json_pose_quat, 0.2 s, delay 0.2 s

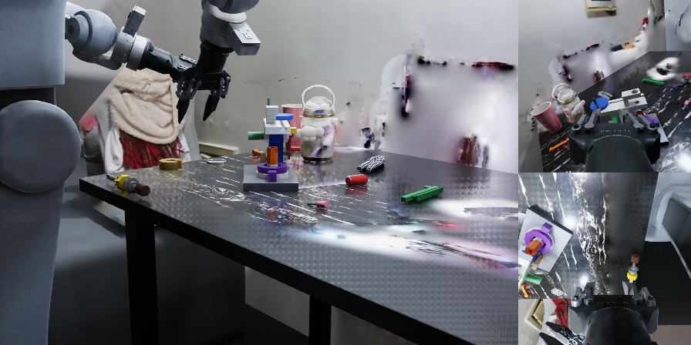R 334 -41 163, 3 55 -83, -100 3 -1, 55. L 468 51 218, 83 -42 -38, -53 -79 -29, 36. Camera -278 -1018 304, 61 76 -22, 78 -62 0
{"right": {"position": [0.334, -0.041, 0.163], "rotation": [0.210, -0.667, 0.687, 0.197], "gripper": 0.055}, "left": {"position": [0.468, 0.051, 0.218], "rotation": [0.040, 0.766, -0.319, 0.557], "gripper": 0.036}}

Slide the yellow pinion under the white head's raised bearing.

{"right": {"position": [0.298, -0.010, 0.135], "rotation": [0.202, -0.675, 0.683, 0.193], "gripper": 0.056}, "left": {"position": [0.467, 0.057, 0.222], "rotation": [0.004, 0.738, -0.349, 0.577], "gripper": 0.037}}
